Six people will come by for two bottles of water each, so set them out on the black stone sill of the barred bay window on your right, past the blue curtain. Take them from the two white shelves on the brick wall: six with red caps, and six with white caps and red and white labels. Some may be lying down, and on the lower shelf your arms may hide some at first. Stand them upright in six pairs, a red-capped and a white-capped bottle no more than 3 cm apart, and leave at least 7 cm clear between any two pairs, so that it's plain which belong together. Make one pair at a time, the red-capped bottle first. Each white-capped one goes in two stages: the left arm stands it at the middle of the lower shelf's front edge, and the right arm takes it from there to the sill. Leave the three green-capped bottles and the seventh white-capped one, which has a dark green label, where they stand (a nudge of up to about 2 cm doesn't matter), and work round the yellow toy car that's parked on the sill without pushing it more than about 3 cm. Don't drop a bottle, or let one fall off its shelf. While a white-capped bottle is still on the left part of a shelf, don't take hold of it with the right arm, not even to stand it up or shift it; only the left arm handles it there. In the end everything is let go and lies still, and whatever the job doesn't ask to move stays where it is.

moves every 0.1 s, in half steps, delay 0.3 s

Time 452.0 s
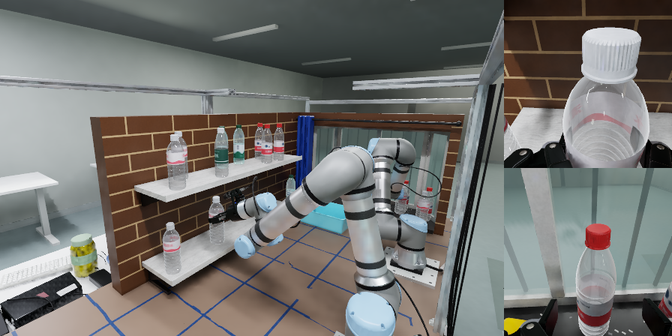C513 R736636720560542568575500434087 L455617534428542555561500579064

L639564740500526500490
L609550679500520500490
L632558688500522500490
L619552656500518500490
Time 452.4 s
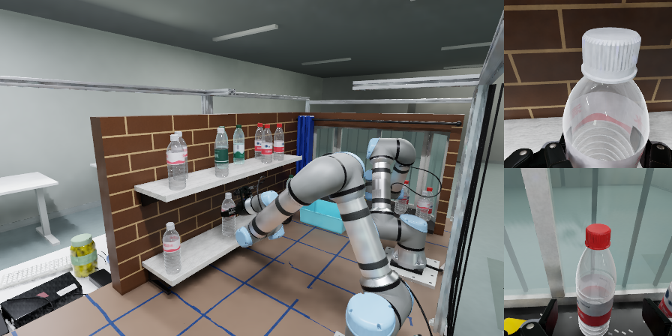C513 R736636720560542568575500434087 L467623563435542563570500572064

L592540614500514500490
L562528575498510499490
L535518540
L516510519
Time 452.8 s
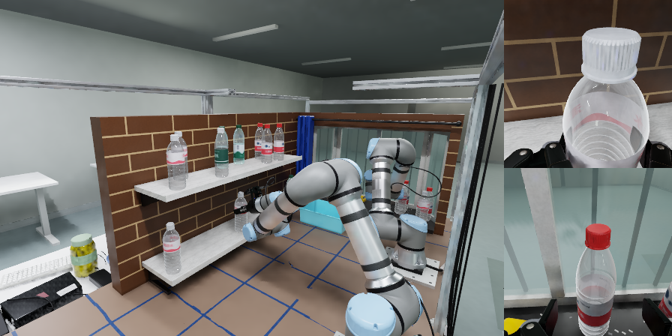C513 R736636720560542568575500434087 L482629585441542569576500565064

L506506509
L502504504
hold
hold
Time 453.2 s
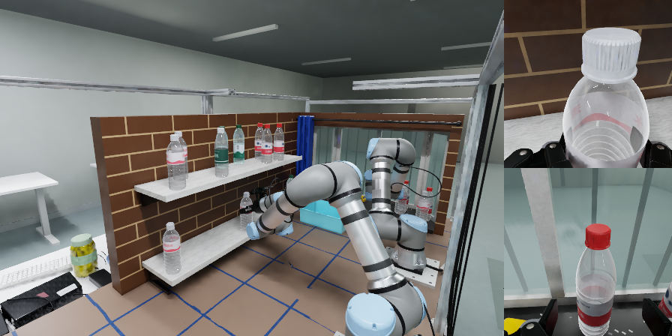C513 R736636720560542568575500434087 L486631589442543570577500564064

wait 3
L500504497
L500510497
L500512497
L500516497
L498512499
L500508500
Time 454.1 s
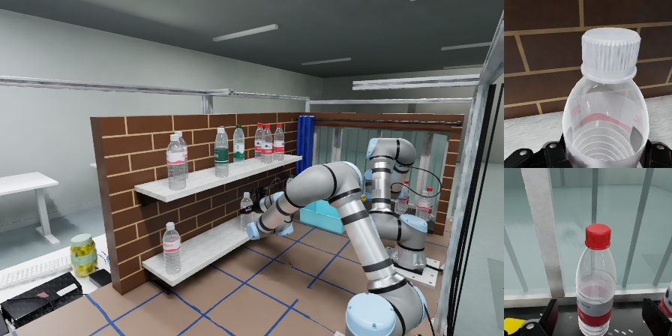C513 R736636720560542568575500434087 L486632590443543570577500563064

L500504500500498500525
L501502498500498500525
L501502498502498501525
L501502498500500500525
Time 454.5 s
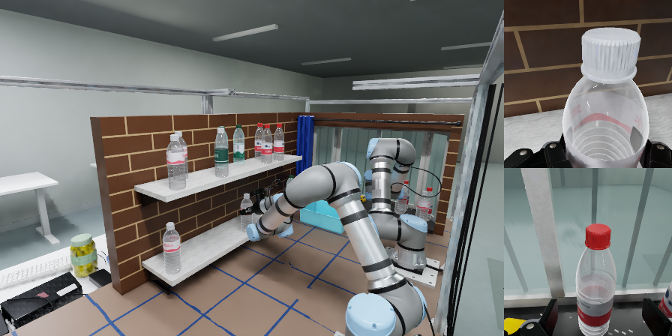C513 R736636720560542568575500434087 L486633590443543570577500564064

L525476469500500500523
L549452439500500500508
L572426412
L588408393
